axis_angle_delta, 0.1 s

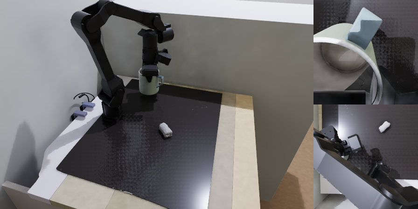R 98 168 104, -2 -3 -100, 34 -94 2, 4. Camera 374 -613 566, -24 78 -58, 95 30 0

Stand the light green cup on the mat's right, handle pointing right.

position: 0.0 0.0 1.7; rotation: 0.90 -0.44 -0.03 0.3; gripper: 0.0
